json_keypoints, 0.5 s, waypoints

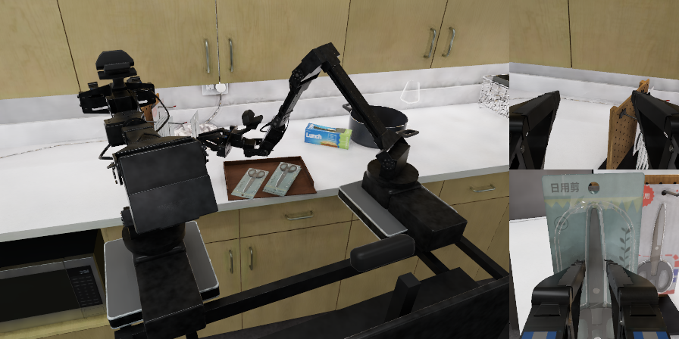R 458 80 212, 55 83 10, 83 -56 1, 19. L 294 312 466, 100 7 5, 7 -100 -1, 65. Camera -591 313 747, 79 -32 -53, -37 -93 0
{"right": {"points": [391.4, -19.6, 200.7, 441.9, 90.4, 212.2, 474.0, 68.8, 212.7]}, "left": {"points": [174.6, 303.6, 460.6, 297.1, 269.0, 466.0, 291.4, 354.0, 466.5]}}

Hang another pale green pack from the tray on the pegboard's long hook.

{"right": {"points": [401.0, -6.2, 189.2, 454.2, 102.0, 200.7, 481.4, 83.5, 201.2]}, "left": {"points": [174.6, 303.5, 460.6, 297.0, 268.9, 466.0, 291.4, 353.9, 466.4]}}
